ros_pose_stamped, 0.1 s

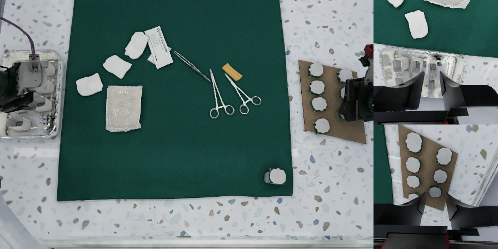R 401 -403 47, 49 8 -87, 16 -99 0, 54. L 421 409 71, 7 -50 -87, -99 -14 0, 40. Camera 160 8 843, 24 2 -97, 0 -100 -2
right_pose: {position: {x: 0.4015, y: -0.4026, z: 0.0467}, orientation: {x: -0.963, y: -0.076, z: -0.258, w: 0.022}}
right_gripper: {position: 0.0538}
left_pose: {position: {x: 0.4211, y: 0.4090, z: 0.0714}, orientation: {x: 0.730, y: -0.633, z: 0.194, w: 0.171}}
left_gripper: {position: 0.0401}

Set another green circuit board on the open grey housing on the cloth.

right_pose: {position: {x: 0.3943, y: -0.4009, z: 0.0203}, orientation: {x: -0.964, y: -0.077, z: -0.254, w: 0.021}}
right_gripper: {position: 0.0539}
left_pose: {position: {x: 0.4200, y: 0.4083, z: 0.0712}, orientation: {x: 0.725, y: -0.638, z: 0.191, w: 0.175}}
left_gripper: {position: 0.0397}
